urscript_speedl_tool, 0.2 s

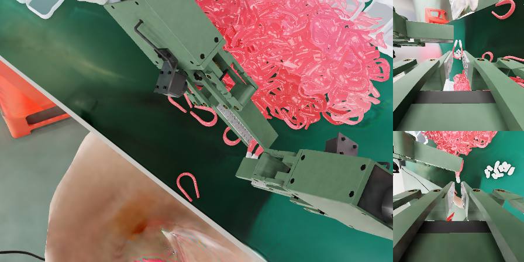R 67 682 189, -45 82 35, 78 55 -29, 14. L 67 689 240, 60 64 -48, -53 76 37, 20. Camera 762, 0 94 33, 100 0 0

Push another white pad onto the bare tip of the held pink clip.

speedl(in_tool([-0.061, 0.000, -0.079, 0.00, 0.00, 0.02]), a=5) # right
rq_move(215) # right
speedl(in_tool([0.000, 0.000, 0.000, 0.00, 0.00, 0.00]), a=5) # left
rq_move(212) # left
